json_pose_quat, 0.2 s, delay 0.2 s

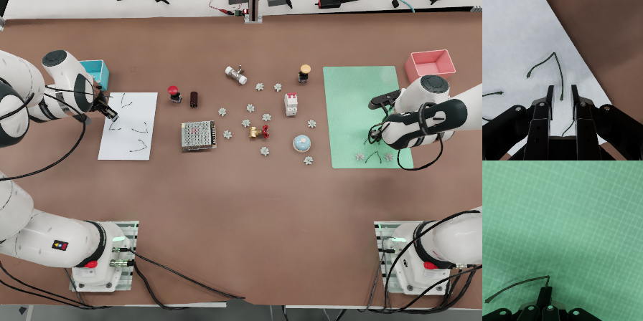R 380 -464 19, 0 0 -100, 33 -95 0, 2. L 475 560 37, 0 0 -100, 57 82 0, 23. Camera -53 25 1032, 33 3 -94, 0 -100 -3
{"right": {"position": [0.380, -0.464, 0.019], "rotation": [0.001, 0.986, 0.165, 0.000], "gripper": 0.002}, "left": {"position": [0.475, 0.560, 0.037], "rotation": [0.001, 0.301, 0.954, -0.002], "gripper": 0.023}}

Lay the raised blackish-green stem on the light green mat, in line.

{"right": {"position": [0.379, -0.464, 0.019], "gripper": 0.042}, "left": {"gripper": 0.022}}
